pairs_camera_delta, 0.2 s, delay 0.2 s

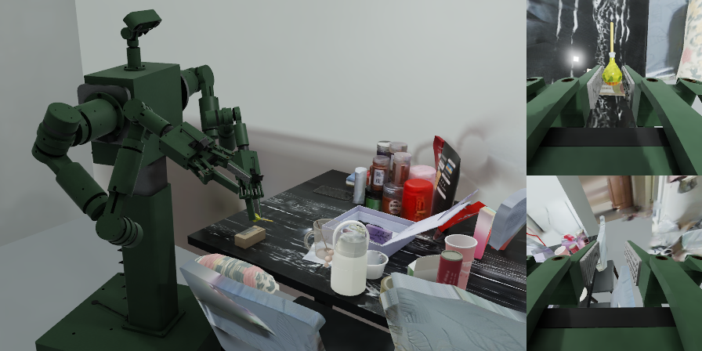R -54 15 1331, 79 53 -33, -60 51 -62, 35. L -26 130 1874, 17 97 -15, -56 -3 -83, 26. Camera 854, 0 -94 -34

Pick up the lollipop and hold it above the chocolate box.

R: position x=+10 y=+7 z=+15 rotation rx=+1.5 ry=-1.4 rz=+0.8 grip=+2 | L: position x=+0 y=+0 z=+0 grip=-7
